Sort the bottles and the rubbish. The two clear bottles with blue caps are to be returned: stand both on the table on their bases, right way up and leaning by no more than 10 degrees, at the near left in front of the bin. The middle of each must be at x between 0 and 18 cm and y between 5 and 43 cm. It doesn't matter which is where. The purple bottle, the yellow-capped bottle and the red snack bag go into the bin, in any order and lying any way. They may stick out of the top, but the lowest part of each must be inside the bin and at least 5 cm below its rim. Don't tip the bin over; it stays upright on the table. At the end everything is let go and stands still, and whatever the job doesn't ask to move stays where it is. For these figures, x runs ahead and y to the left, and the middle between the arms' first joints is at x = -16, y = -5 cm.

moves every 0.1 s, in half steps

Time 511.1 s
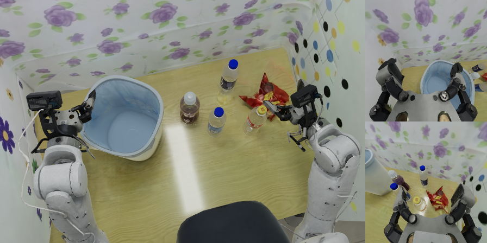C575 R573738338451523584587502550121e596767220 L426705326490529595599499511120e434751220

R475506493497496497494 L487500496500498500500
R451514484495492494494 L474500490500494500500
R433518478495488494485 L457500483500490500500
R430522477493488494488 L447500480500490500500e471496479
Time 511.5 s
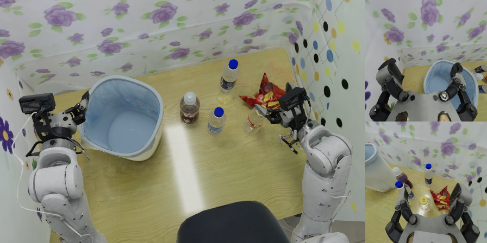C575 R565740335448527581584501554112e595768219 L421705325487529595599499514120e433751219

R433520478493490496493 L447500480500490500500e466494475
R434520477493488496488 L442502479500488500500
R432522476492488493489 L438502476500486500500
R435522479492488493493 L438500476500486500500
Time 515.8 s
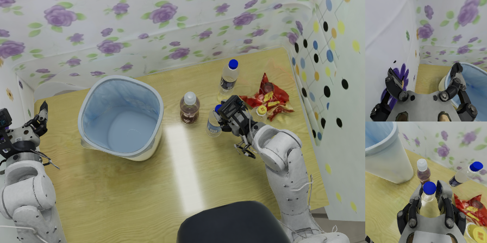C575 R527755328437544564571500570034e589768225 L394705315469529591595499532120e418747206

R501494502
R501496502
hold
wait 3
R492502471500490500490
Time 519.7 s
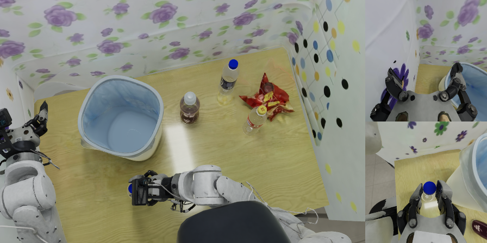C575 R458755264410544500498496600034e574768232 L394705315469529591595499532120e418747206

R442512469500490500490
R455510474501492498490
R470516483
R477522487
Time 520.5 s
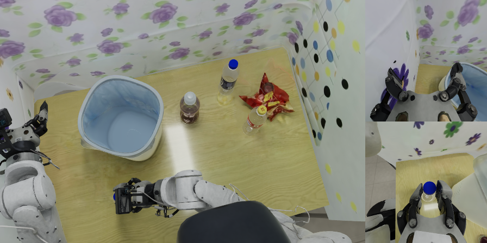C575 R447760259410544496493495600034e568767233 L394705315469529591595499532120e418747206

R490514491
R490514491
R490516493
R493512494
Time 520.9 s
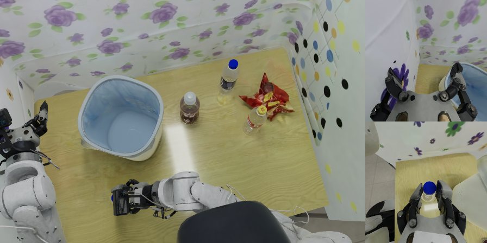C575 R445762258410544496493495600034e568767232 L394705315469529591595499532120e418747206

R497506495
R499502496
R499504496
R499504496
R499504496
hold
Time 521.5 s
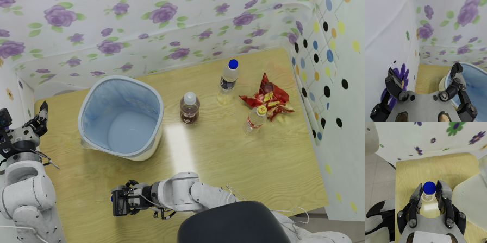C575 R445763258410544496493495600034e567767232 L394705315469529591595499532120e418747206

hold
hold
hold
R500500500500498500526
R500500500500498500526
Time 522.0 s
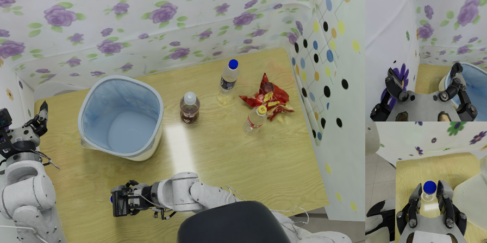C575 R445763257411544495492495600039e567767232 L394705315469529591595499532120e418747206

R501500502500500500520
hold
hold
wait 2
R520476502500504500500
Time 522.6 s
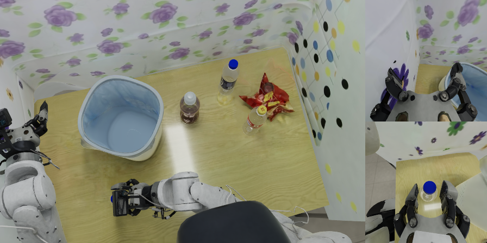C575 R446762258411545495493496600058e568767232 L394705315469529591595499532120e418747206

R539454501498508499500
R563438512499514502500
R581438524499518504500
R577458535499516502500
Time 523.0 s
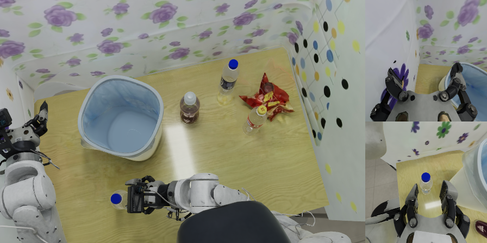C575 R458752261410544504502496600058e573768230 L394705315469529591595499532120e418747206

R565480540499512502500
R562490543498512501500
R540496528498508499500
R537496530500506500500e532498511
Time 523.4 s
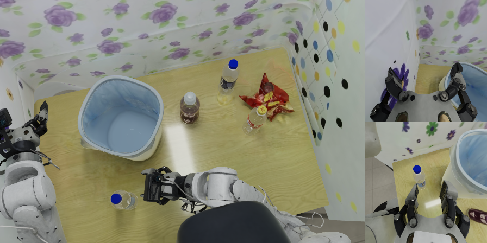C575 R469749268410543509509498600058e580768229 L394705315469529591595499532120e418747206

R550496537500508500500e544496513
R561496549500512500500
R537496530500508500500
R539498530500508500505
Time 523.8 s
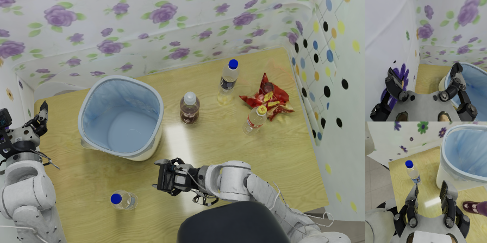C575 R478748275411543514515498599059e587768231 L394705315469529591595499532120e418747206

R550496537499510502505
R561498549500512500500e550490506
R537500530500506500500e538492511
R536500533500508500500
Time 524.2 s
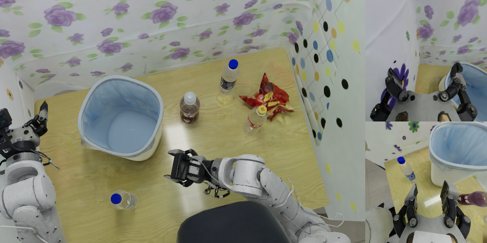C575 R487748282412543519520499598063e594766231 L394705315469529591595499532120e418747206

R546498543499510502500
R558498552500512500500
R536500533500508500500
R534500535500508500500
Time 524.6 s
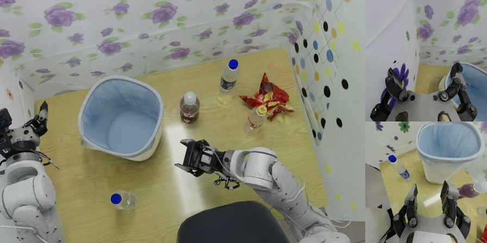C575 R496747290413542525527499596063e599765231 L394705315469529591595499532120e418747206

R542500543498508499500e529490508
R552502557498512499500e533488510
R534502539500508500500
R532504539500514500500
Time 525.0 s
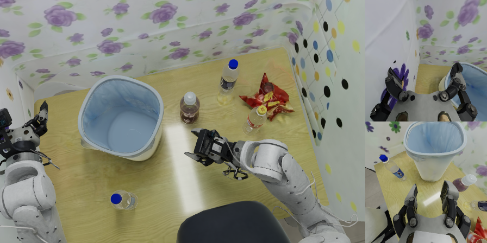C575 R503747299414542530533500594063e603764233 L394705315469529591595499532120e418747206

R540504549498520499500
R549504560497524497500
R531504538499516498500
R529504538501516498505
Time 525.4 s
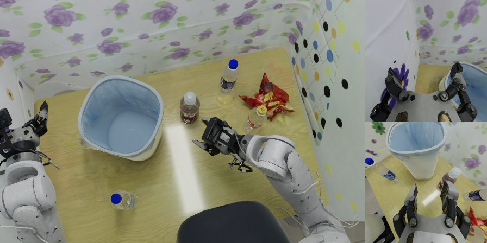C575 R511748308420543541545500589064e604763232 L394705315469529591595499532120e418747206

R535504550498520499505
R544506563498524499500
R528504541498516499500
R526504541498516499500
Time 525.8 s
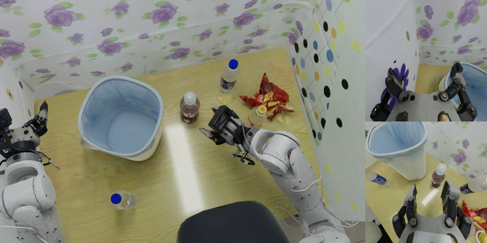C575 R518749318426544551557501582067e604763233 L394705315469529591595499532120e418747206

R532504553498520499500
R542506564498524499500
R524502540500514500500
R523502542500514500500
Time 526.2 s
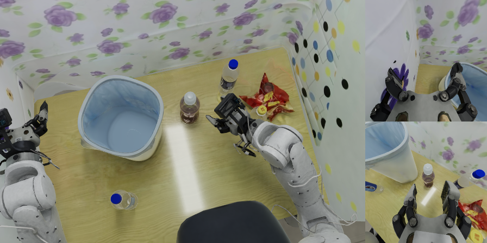C575 R524749327433545560567501574067e602763235 L394705315469529591595499532120e418747206

R530506555499520498500
R537508565499524498500
R521504542498514499500
R521504542498514499500
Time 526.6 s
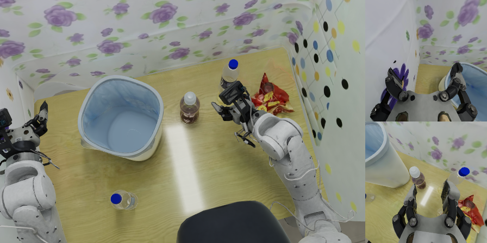C575 R530750338442546567576500565067e600763238 L394705315469529591595499532120e418747206

R529504556498520499500
R535508566498524499500
R519504541500514500500
R518504539500514500500
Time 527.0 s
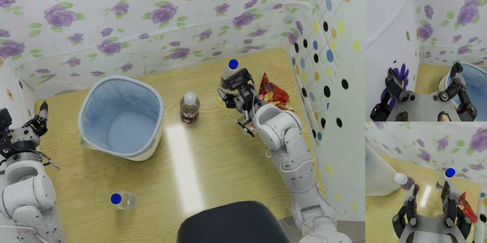C575 R536751348452547574584500554067e598762242 L394705315469529591595499532120e418747206

R525506551498520499500
R528508554498520499500
R519504541498514499500
R515504534498512499505
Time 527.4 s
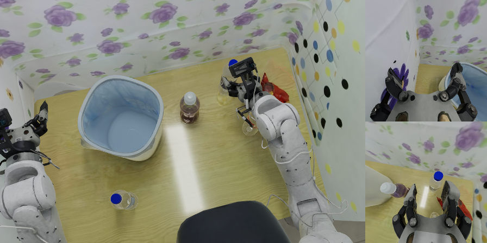C575 R541752358462548579590500543068e595761246 L394705315469529591595499532120e418747206

R512504529498510499505
R510504524500508500500
R508504521500508500500
R506504516498506499500
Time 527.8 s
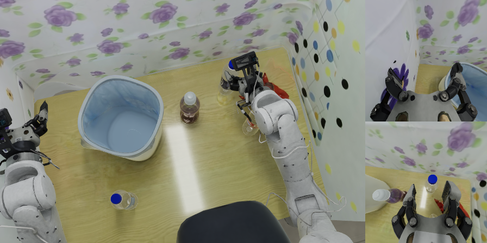C575 R544753362467548581593500537072e594761249 L394705315469529591595499532120e418747206

R504502514498504499500
R504502514500504500500
R504504514500506500500
R505504512
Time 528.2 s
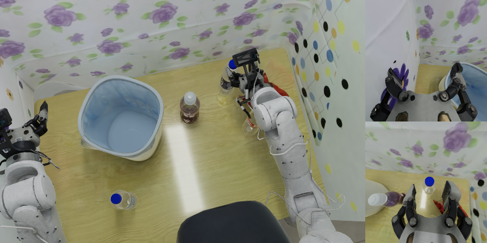C575 R545753365470549582594500534072e593760250 L394705315469529591595499532120e418747206

R502502507
hold
hold
hold
hold
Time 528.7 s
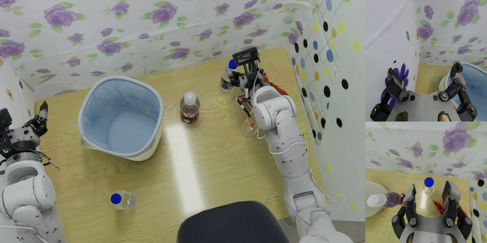C575 R546753366470549582594500534072e592760251 L394705315469529591595499532120e418747206

R496522515501502498490
R490544528501502498490
R486556527498502499484
R489548524498502499489
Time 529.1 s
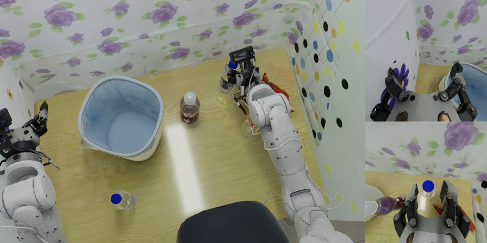C575 R544761371472548583595500532057e591760251 L394705315469529591595499532120e418747206

R492530514498500499494
R494512505498500499463
R496502501500500500463
R496500499500500500475
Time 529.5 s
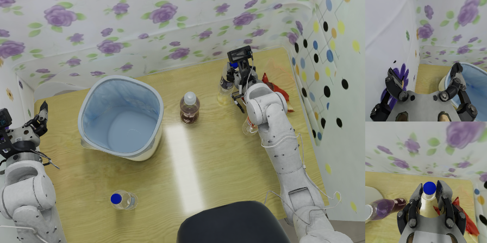C575 R544763372473549583595500532034e590760252 L394705315469529591595499532120e418747206

R498502499500500500483
R498502499500500500483
R498502499500500500483
R498492499
R498482499
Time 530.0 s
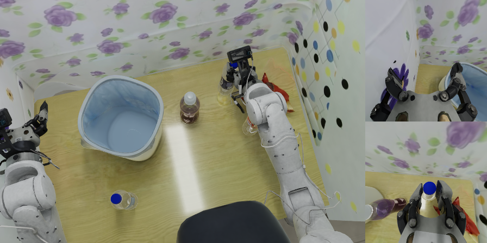C575 R544763372473549583595500532034e590760252 L394705315469529591595499532120e418747206

R498456499
R500436500
R499452502
R501480502
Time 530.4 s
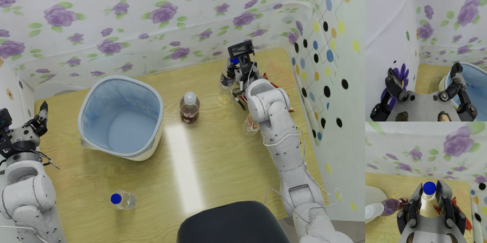C575 R543755372472549583595500532034e589758255 L394705315469529591595499532120e418747206

hold
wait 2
R474492490500490500490
R445488480501482498490
R454488485502486499490
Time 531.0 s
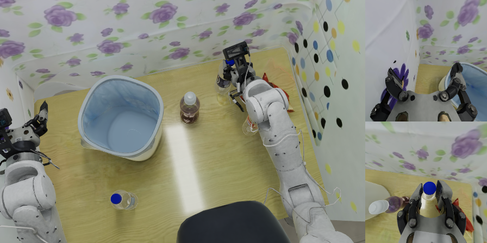C575 R538754370467549581592499538034e589758255 L394705315469529591595499532120e418747206

R458490471502482501490
R455490454500474500490
R458492450501474498490
R479498442501476498490
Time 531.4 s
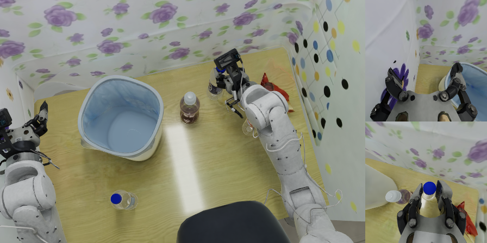C575 R530752363456549575586499551034e590759254 L394705315469529591595499532120e418747206

R495504430500476500490
R507504427501476498490
R505504456501486498490
R505504456500486500490
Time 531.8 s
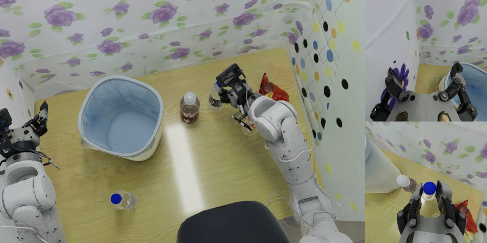C575 R529752349444549567576499565034e598760247 L394705315469529591595499532120e418747206

R501504438502478501490
R507506427502476499490
R505506454501486498490
R495504453501486498490
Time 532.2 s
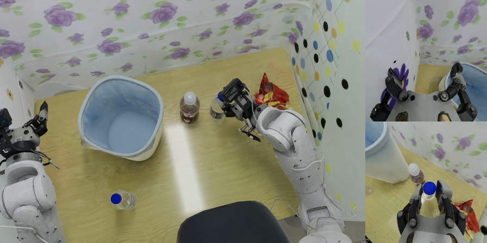C575 R529753337436548559567498574034e603761240 L394705315469529591595499532120e418747206

R485502437500480500490
R484504427500478500490
R491504452501486498490
R485504452501488498490
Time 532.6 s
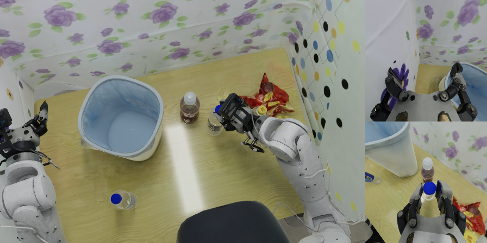C575 R527753327429549551558498582034e607761236 L394705315469529591595499532120e418747206

R476502441500484500490
R471504429500480500490
R480504453501486498490
R476504453501486498490
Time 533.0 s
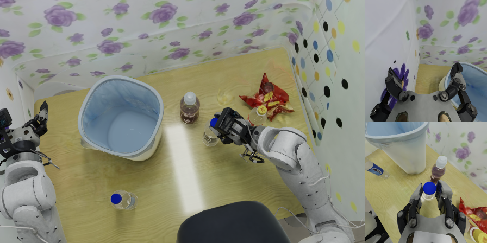C575 R522754315424549543548497588034e609761231 L394705315469529591595499532120e418747206

R467502442500482500490
R460502430500480500490
R474502453500486500490
R472502454500486500490
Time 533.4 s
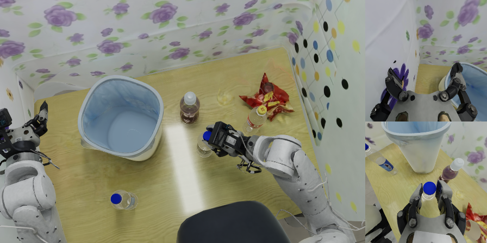C575 R516754304420549535538497592034e609762229 L394705315469529591595499532120e418747206

R464502446501482498490
R455502435501478498490
R469500458500484500490
R466498459500486500490
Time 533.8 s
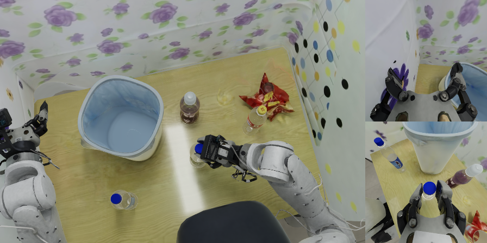C575 R509754294417549525527497596034e609762229 L394705315469529591595499532120e418747206

R456500450502484501490
R446498441501482502490
R464498460499488502490e499498512
R463498462500488500490e495498517
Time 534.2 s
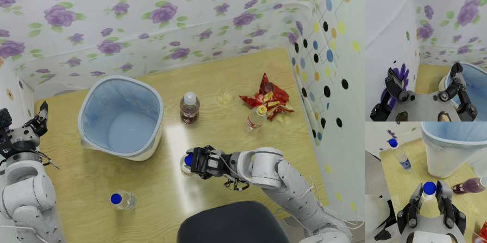C575 R501755285414549517518497598034e606763230 L394705315469529591595499532120e418747206

R455500456502486499490
R443498446500484500490
R459496463499490502490
R458498467499490502490
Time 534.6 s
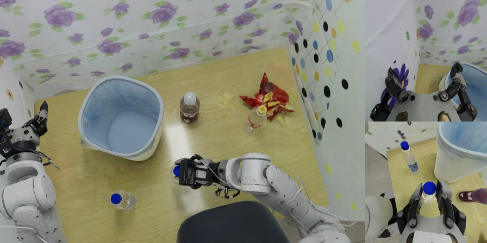C575 R492754277413549510509497599034e602764233 L394705315469529591595499532120e418747206

R449500462500488500490
R439500453500486500490e465504527
R457498469500490500490e480498525
R457504469500490500490
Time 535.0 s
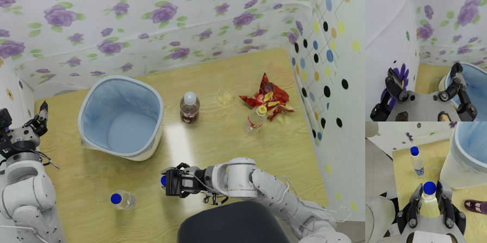C575 R482755270413549503502497600034e596765237 L394705315469529591595499532120e418747206

R448508464500488500490
R445508459500486500490
R457504469500490500490
R468514480500494500490
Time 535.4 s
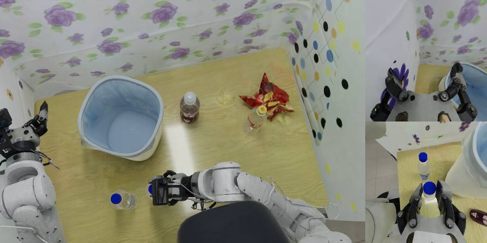C575 R473756264413549497495497600034e590766238 L394705315469529591595499532120e418747206

R477522487e498500501
R482524489e500500500
R486518490
R490516493500498500490
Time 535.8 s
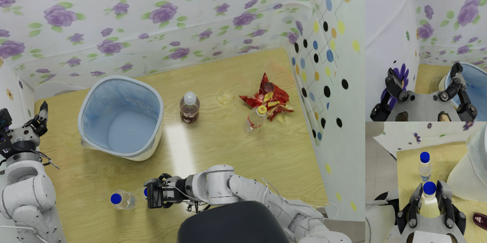C575 R470760262413549497494497600034e589766238 L394705315469529591595499532120e418747206

R490512493
R490514493
R490512491
R490512491500496500490
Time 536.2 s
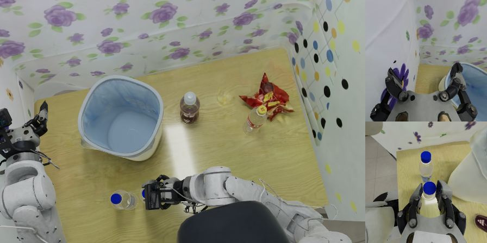C575 R468762261413549496494497600034e589766237 L394705315469529591595499532120e418747206

R493508494
R497504497
hold
hold
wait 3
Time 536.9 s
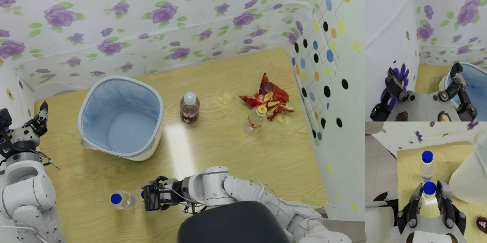C575 R468763260413549495492497600034e588766237 L394705315469529591595499532120e418747206

R498500499500500500526
R500500500500500500526
R500500500500500500520
hold
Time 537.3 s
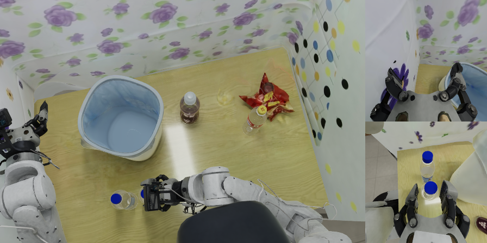C575 R468763260413549495492497600058e588766237 L394705315469529591595499532120e418747206

hold
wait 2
R520474502499506502500
R539448503499510502500
R562432522499516504500
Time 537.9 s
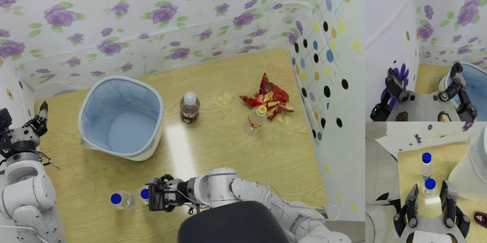C575 R473757261412548499497497600059e591766237 L394705315469529591595499532120e418747206

R577432543499520504500
R569458558501518504500
R553480561501514504500
R549494562499514502500
